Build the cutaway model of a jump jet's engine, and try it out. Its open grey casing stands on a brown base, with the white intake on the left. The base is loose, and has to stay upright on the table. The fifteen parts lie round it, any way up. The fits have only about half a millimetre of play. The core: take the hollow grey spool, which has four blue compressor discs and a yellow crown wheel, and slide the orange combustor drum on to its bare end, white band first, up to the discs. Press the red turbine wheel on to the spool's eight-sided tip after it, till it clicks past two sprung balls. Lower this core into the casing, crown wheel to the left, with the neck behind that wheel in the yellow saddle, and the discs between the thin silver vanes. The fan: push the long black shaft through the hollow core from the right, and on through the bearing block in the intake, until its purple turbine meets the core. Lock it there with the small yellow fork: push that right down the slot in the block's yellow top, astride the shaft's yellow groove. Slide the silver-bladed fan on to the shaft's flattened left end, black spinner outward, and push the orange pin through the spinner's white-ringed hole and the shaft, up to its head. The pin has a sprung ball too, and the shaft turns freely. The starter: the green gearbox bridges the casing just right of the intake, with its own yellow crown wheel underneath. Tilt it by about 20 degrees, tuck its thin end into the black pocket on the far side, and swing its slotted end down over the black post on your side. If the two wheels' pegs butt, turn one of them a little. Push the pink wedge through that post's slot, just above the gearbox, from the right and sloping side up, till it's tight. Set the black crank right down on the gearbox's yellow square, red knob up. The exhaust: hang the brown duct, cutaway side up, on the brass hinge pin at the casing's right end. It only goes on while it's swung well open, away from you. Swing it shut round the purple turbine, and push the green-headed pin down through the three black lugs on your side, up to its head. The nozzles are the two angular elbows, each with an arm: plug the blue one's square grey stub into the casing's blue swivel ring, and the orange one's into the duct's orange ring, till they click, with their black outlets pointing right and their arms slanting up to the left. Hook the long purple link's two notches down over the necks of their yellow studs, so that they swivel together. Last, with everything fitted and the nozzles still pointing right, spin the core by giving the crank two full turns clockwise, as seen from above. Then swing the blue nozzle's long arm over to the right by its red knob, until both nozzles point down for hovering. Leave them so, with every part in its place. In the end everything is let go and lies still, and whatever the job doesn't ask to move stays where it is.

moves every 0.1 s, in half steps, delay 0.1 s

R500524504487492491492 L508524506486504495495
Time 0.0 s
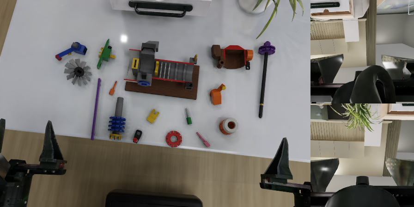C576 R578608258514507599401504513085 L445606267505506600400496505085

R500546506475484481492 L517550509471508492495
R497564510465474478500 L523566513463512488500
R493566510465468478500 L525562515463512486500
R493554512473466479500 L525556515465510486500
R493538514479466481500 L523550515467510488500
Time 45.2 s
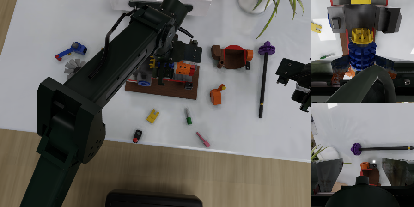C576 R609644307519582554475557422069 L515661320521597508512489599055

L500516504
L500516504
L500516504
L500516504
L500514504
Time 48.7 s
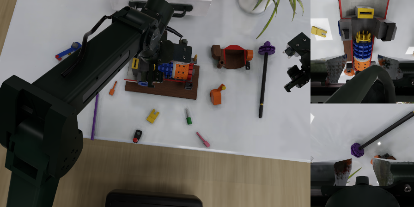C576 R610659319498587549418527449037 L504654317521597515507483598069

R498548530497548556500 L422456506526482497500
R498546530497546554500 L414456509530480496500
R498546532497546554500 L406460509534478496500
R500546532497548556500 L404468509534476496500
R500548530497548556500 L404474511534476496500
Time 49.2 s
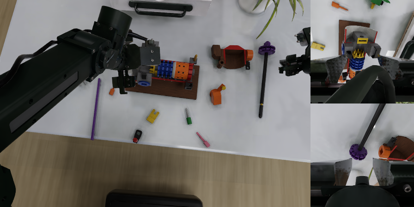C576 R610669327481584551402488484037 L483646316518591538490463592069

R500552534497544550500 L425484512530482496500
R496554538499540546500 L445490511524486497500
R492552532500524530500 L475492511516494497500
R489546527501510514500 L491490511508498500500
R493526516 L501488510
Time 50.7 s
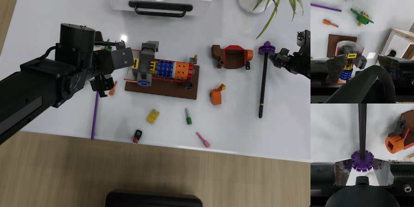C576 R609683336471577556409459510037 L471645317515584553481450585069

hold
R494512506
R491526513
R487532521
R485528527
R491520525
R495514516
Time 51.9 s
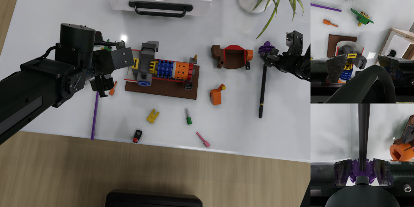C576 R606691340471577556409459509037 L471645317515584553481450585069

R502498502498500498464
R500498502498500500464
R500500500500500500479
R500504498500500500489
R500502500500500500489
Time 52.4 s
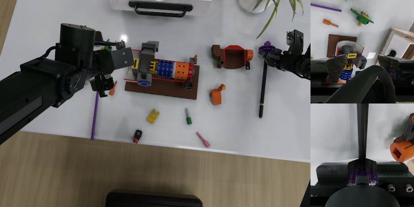C576 R606690341471578556409460509012 L471645317515584553481450585069

R500502500500500500489
R500488500
R500472500
R500458500
R500444504
R502450506
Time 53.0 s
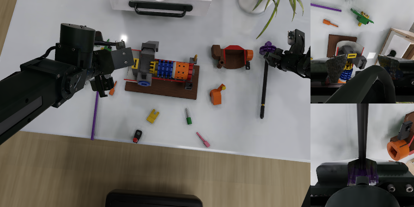C576 R606686340471578555409460510012 L471645317515584553481450585069

R500462504
R498480500
R500486502
R500488504
R500488504
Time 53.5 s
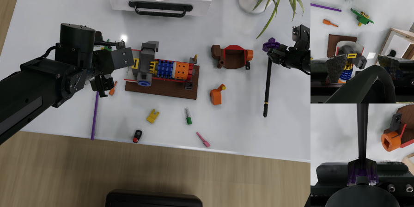C576 R606682339471578555409460510012 L471645317515584553481450585069

R500486506
R500486506
R500488506
R500494504
R500496502
R500496502
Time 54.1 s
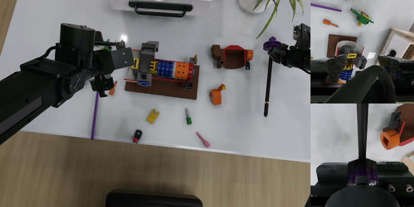C576 R606681340471578556409460509012 L471645317515584553481450585069

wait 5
R498498492498512500490
R497496484494524498490
R497496474492544494490
R498496466490560495490
R500492460488570495490
R504490458488576493490
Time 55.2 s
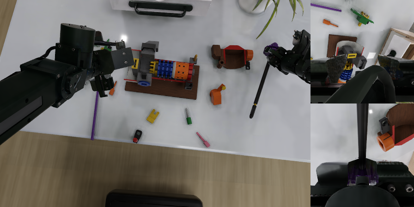C576 R603679333491583555417463542012 L471645317515584553481450585069

R505490454488580493490
R503492452486580493490
R505494448486580493490
R505494442484582493490
R505496436482582493490
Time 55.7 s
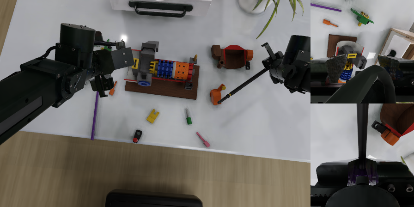C576 R601675324524588541454473585012 L471645317515584553481450585069

R504496432482582493490
R503492436481578491490
R501490438481574489490
R487498451485552491490
R474506461488532493490
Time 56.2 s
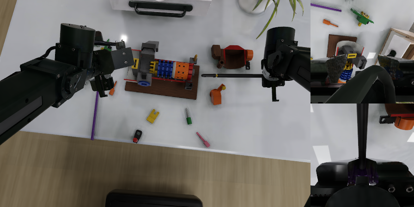C576 R598673314541590513505483598012 L471645317515584553481450585069

R485506477492516492490
R501504484494508492490
R515502483495504490490
R515502485495502490490
R513504485493502490490
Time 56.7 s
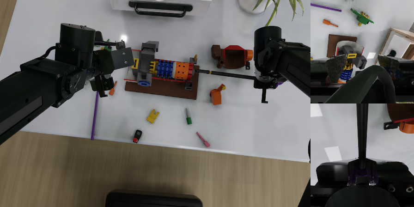C576 R594673312541591510510485598012 L471645317515584553481450585069

R513502487496502492490
R509502489496502494490
R506504492
R504502494
hold
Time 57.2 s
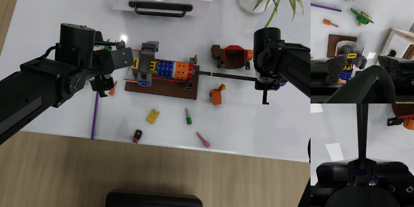C576 R596673311544589508511486598012 L471645317515584553481450585069

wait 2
R502502500
hold
R496502500
R490500503
R484498503
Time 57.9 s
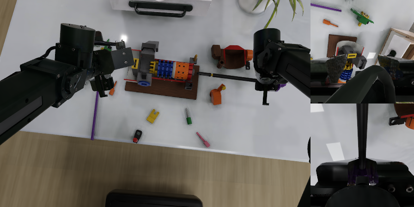C576 R596674311545589507511486598012 L471645317515584553481450585069

R482500505
R484498505
R484498505
R484498505
R484498507
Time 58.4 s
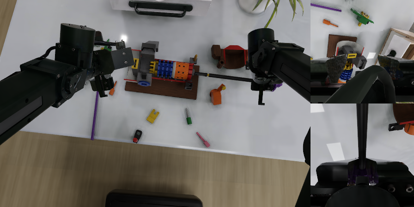C576 R592674311545589507511486598012 L471645317515584553481450585069

R484500505
R482500503
R482500503
R484500503
R484500503
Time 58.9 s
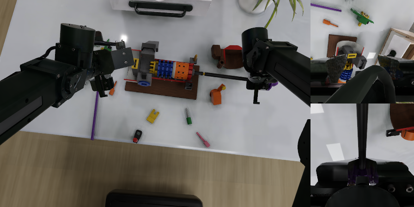C576 R589674312544589508511486598012 L471645317515584553481450585069

R484498503
R484498503
R484498503
R484500503
R484500503
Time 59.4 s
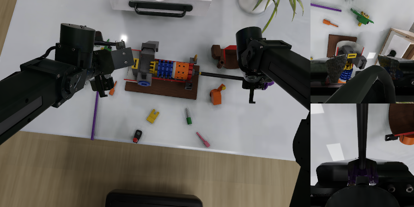C576 R586673312544589508511486598012 L471645317515584553481450585069

R482500503
R484500503
R484500503
R484498503
R484498503
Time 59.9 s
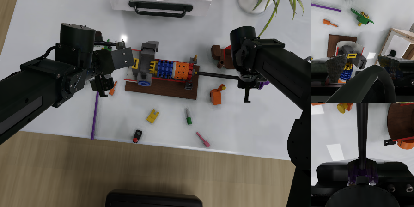C576 R582674313544589508511486598012 L471645317515584553481450585069

R484500503
R482500503
R484500503
R484498503
R482500503
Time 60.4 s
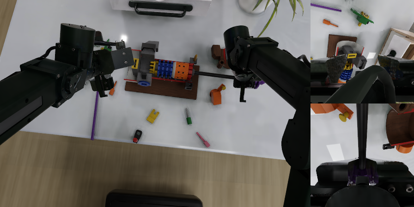C576 R579674313545589508511486598012 L471645317515584553481450585069

R484500501
R484500501
R484498503
R482498503
R482500503
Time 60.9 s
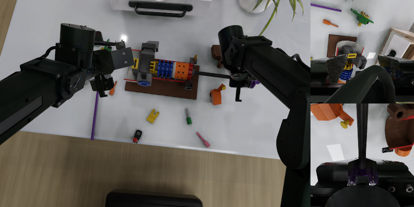C576 R576674314545589508511486598012 L471645317515584553481450585069

R482500503
R484500501
R484500501
R482500503
R482500503
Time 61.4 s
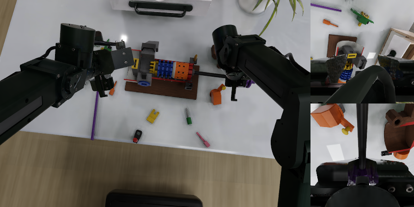C576 R573674314545589508511486598012 L471645317515584553481450585069

R482500501
R482500501
R482500501
R482500501
R480500503
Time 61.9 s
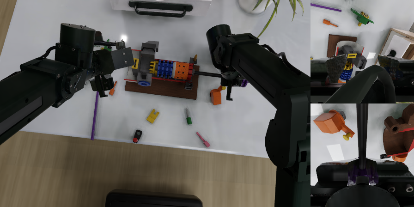C576 R570673314545589508511486598012 L471645317515584553481450585069

R482500503
R482500501
R482500501
R482500501
R480502501
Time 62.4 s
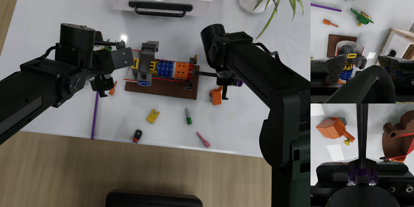C576 R566673315545589508511486598012 L471645317515584553481450585069

R480500501
R482500501
R480502501
R480502501
R480502501
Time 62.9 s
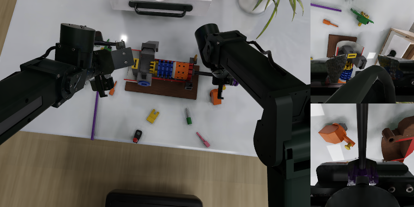C576 R563673315545589508511486598012 L471645317515584553481450585069

R480500501
R480500501
R480502501
R480502501
R480502501
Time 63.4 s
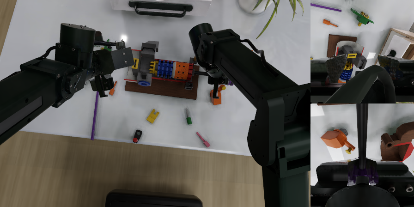C576 R560673316545589508511486598012 L471645317515584553481450585069

R480502501
R480502501
R480502501
R480502501
R480502501
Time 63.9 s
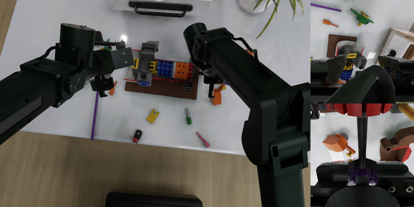C576 R557673316546589508511486598012 L471645317515584553481450585069

R480502501
R480502501
R480502501
R478502501
R480502501
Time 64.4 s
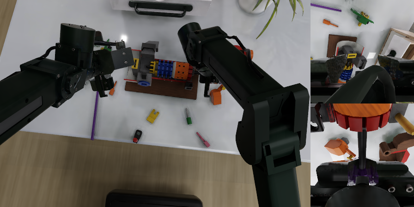C576 R554673317546589508511486598012 L471645317515584553481450585069

R480502501
R480502501
R480502501
R480502501
R480502501
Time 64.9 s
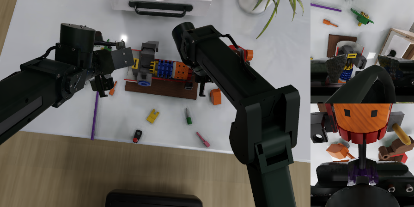C576 R550673317546589508511486598012 L471645317515584553481450585069

R480502501
R480502501
R478502501
R482502501
R484502501
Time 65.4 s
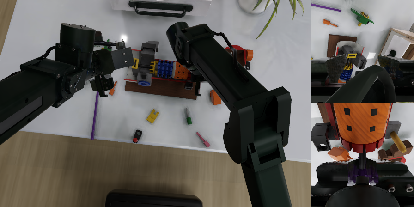C576 R547673318546589508511486598012 L471645317515584553481450585069

R486502501
R490502501
R492502498
R494502500
R494502500
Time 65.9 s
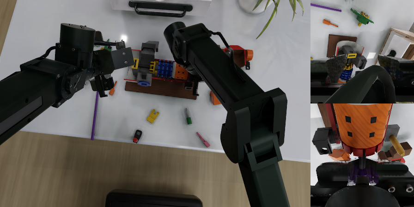C576 R546673318546589508511486598012 L471645317515584553481450585069

R494502500
R494502500
R494502498
R494502500
R494502500
R496502500
R496502500
R496502500
R496502498
R496502498
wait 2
R498500500498500502540
R498500500498500502540
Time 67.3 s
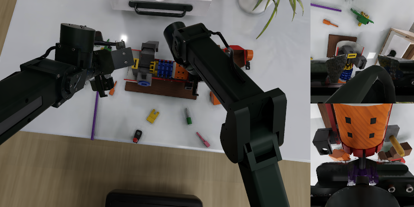C576 R545674318544590507511486598021 L471645317515584553481450585069

R504498500498500498540
R512498499498500494531
R514496497498500494517
R512498497500500496507
R508498500
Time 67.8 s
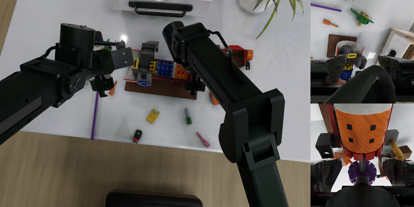C576 R545674317544590506511488599071 L471645317515584553481450585069

R504496504
R500494504
R488472501
R476450499
R474446493504498504500
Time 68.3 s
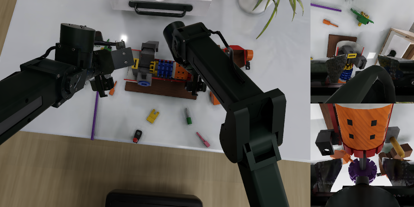C576 R544670318544589507511487598072 L471645317515584553481450585069

R479458489506496506500
R493480490511494511500
R500498494513492515500
R502504500517492519500
R504506502519490521500
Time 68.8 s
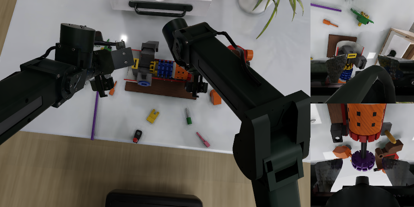C576 R543664315538591517508479597072 L471645317515584553481450585069

R504506502521488523500
R504506504523486523500
R506504504527484527500
R506502504532482528500
R508500506534480532500
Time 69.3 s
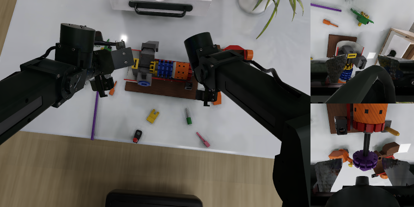C576 R547665312520592535504463593072 L471645317515584553481450585069

R508498506538480534500
R512498503542478536500
R512496503546474538500
R510492505546474538500
R508488508546474538500
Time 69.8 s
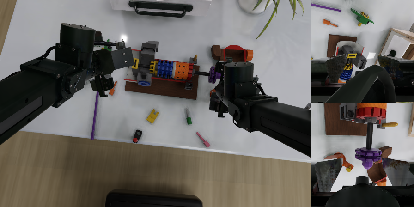C576 R553667309490579560505440580072 L471645317515584553481450585069

R497492518536480528500
R489502523523486517500
R485498517514490507500
R491494511508494504500
R494490506506496502500
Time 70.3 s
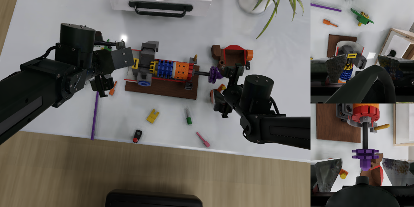C576 R553668312476568569507430571072 L471645317515584553481450585069

R492492502504496502500
R494494502504496502500
R494494502504496502500
R494496500
R498498500
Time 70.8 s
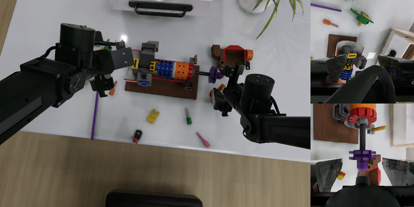C576 R553667313474566570506428570072 L471645317515584553481450585069

hold
hold
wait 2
R496508506504500502500
R493516514510500501500
R491520523508500500500
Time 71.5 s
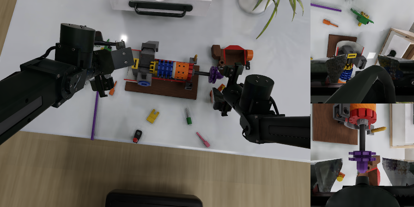C576 R552669313474565572506427568072 L471645317515584553481450585069

R490514529
R491508527
R495510518
R499506510
R500500506
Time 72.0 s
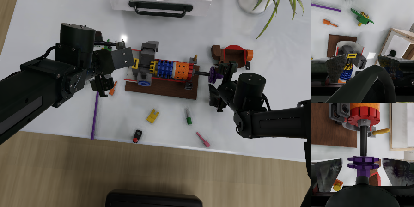C576 R551672317473563573505426567072 L471645317515584553481450585069

R500498504
R500500504
R500498504
R500498504
hold
R500500502500502500460
